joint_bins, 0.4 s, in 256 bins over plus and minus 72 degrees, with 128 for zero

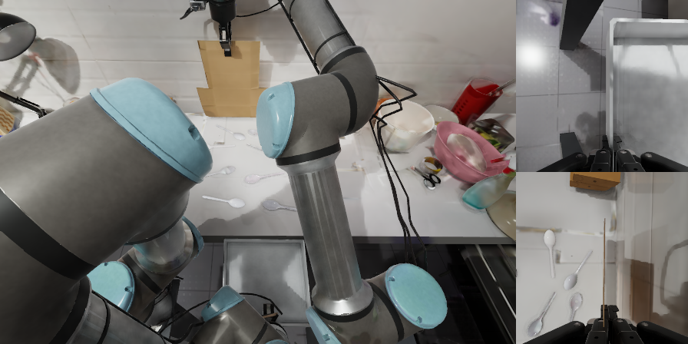R joints 111 -44 26 -79 -93 111, 712 103 327, 13 -1 -99, 99 0 13, 3. L joints -40 -75 149 -152 -76 -41, -22 -24 -75, 31 0 -95, 95 0 31, 4. Camera -108 9 750, 61 -1 -80, 0 -100 1

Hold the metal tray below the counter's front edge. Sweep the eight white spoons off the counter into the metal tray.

131 112 157 115 128 131 0 128 128 128 128 128 128 0
